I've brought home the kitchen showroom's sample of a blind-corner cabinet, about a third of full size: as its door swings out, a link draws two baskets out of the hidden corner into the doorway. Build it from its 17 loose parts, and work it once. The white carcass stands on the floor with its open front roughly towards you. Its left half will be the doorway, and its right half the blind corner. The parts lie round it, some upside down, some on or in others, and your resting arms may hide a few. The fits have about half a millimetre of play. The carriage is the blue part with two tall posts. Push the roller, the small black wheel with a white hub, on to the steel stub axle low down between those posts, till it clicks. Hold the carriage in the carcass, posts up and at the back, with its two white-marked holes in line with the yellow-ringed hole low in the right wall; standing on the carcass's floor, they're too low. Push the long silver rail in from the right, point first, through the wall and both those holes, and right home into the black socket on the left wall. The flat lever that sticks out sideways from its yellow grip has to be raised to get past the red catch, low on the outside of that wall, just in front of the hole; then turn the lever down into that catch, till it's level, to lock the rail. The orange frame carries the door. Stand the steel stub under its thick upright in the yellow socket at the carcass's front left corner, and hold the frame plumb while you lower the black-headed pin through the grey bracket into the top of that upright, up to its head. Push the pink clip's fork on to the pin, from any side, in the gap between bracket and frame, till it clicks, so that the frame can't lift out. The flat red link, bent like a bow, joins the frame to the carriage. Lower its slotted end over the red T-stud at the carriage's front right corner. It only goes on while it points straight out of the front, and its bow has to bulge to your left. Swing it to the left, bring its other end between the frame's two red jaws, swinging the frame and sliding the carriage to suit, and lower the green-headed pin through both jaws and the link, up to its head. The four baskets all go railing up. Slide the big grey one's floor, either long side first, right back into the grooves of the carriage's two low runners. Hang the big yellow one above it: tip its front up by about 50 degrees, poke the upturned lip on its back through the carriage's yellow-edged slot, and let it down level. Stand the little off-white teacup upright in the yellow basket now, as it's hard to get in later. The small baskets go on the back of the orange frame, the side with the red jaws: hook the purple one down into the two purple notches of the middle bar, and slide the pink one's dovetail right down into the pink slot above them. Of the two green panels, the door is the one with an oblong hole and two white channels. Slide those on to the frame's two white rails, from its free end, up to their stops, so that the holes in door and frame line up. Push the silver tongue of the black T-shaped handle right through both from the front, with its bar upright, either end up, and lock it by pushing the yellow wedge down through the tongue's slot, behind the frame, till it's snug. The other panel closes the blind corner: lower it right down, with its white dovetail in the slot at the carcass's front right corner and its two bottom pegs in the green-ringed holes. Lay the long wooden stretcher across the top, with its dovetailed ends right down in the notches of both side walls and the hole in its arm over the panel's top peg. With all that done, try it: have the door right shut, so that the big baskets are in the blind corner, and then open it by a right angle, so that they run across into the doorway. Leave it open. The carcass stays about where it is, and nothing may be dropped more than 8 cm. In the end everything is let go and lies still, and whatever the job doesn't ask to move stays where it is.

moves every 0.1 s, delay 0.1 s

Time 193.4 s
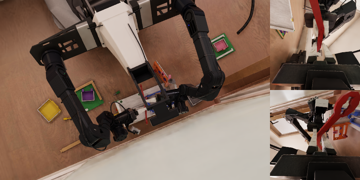C581 R515803272591505542486597518014 L511801280403487481517403481013

hold
L500500500500500500514
L501499500
L501499500500500500517
L500499500500500500507
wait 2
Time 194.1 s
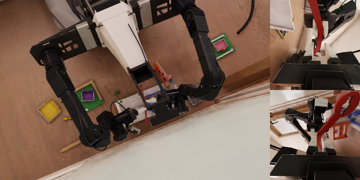C581 R515803273591505542486597519014 L511801280403487481517403481031

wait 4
L515502502
L529504505
L534506504500499498500
L526506505495498493500
L519506509489498490500
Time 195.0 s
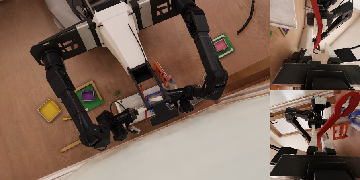C581 R515803273591505542486597519014 L520802282402488482515403483031

L512505511487499488500
L506505512488499488500
L503503512487500488500
L503504512485500487500
L503503511485501487500
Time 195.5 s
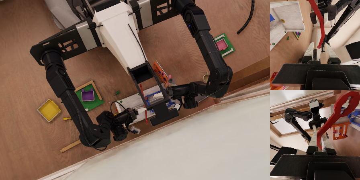C581 R515803273591505542486597519014 L523805287402504481495400507031

L502503511485502488500
L501502511486502489500
L500502511486503488500
L501502512486503488500
L501502511486504488500
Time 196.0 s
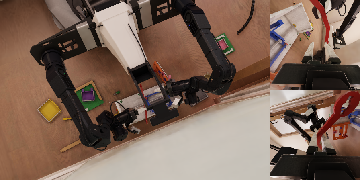C581 R515803273591505542486597519014 L525808292404522481473409532031

L501502511486505488500
L501502511486505489500
L501502511486505489500
L500503512487506488500
L500502512487507488500
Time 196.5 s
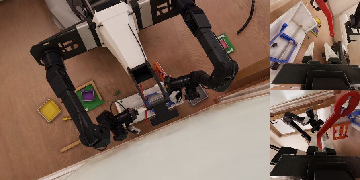C581 R515803273591505542486597519014 L526811298409538482459428555031

L500502511487507489500
L501502511487507489500
L501502512487508489500
L500502512488509489500
L500503511488509489500
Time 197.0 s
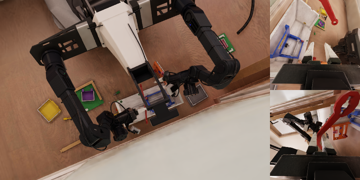C581 R515803273591505542486597519014 L527814303417553483454452575031

L500503511488510489500
L500503512489510489500
L500503512490510489500
L500503512490511489500
L500503513490512489500
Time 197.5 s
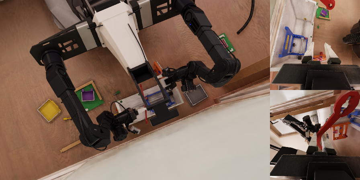C581 R515803273591505542486597519014 L528816308427567485461478589031

L499503514490512490500
L499503514491512490500
L499504514492513489500
L499505514493514490500
L498504514493514490500
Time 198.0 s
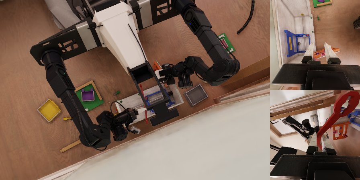C581 R515803273591505542486597519014 L530818313440578486479501598031

L499505514493514490500
L498504515494515490500
L499505514495514491500
L498503512496512493500
L498503511497510494500
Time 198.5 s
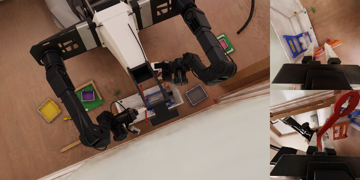C581 R515803273591505542486597519014 L531821317452587489503515599031

L498503511497510494500
L498503510498510494500
L498503511498510494500
L498502508498507496500
L497501507500504499500
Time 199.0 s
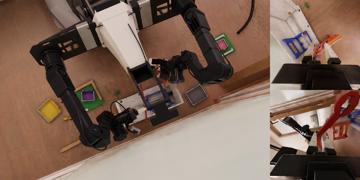C581 R515803273591505542486597519014 L531822321461592490519519596031

L498501504
L498500503
L499500502
L499500502
L499500501
L499501501
hold
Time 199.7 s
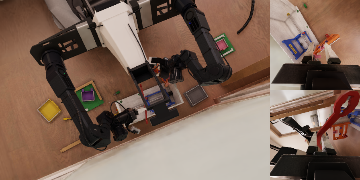C581 R515803273591505542486597519014 L531822322462592491522518596031

hold
hold
hold
R500500499 L501502504498506496500
R500499499 L502504509496513491500
L501505512497515490500
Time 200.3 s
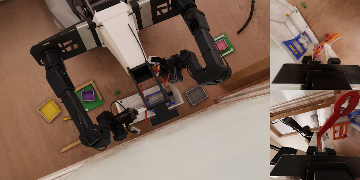C581 R515803273591505542486597519014 L531823322465593491528520594031

L500505515498516490500
L500505513498516490500
L500505514499516490500
L500505514500516491500
L500505513500517491500
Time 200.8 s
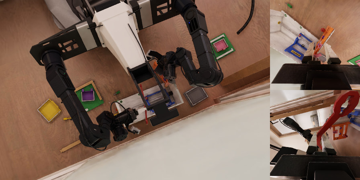C581 R515803273591505542486597519013 L533825328481598494556516581031

L501505512500517490500
L501506511500516490500
L500506512501516491500
L500506512501516491500
L499504508501510495500
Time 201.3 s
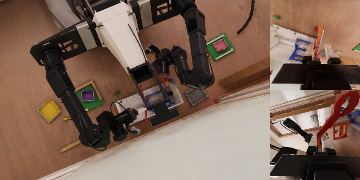C581 R515803273591505542486597519014 L534827333497600498579503561031

L498502504501503498500
hold
L499500498
hold
hold
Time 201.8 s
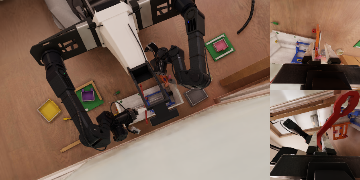C581 R515803273591505542486597519014 L534828335501600499583500556031

hold
hold
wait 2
R499508512498499507490
R499515524495497515490
R498515532495495518490
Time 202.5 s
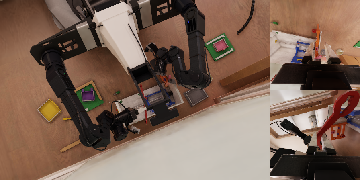C581 R514807276589517542476596514014 L534828335501600499583500556031

R499513531495495517490
R500515528494495516490
R501516527494495516490
R501519525495495517490
R502521525495494517490
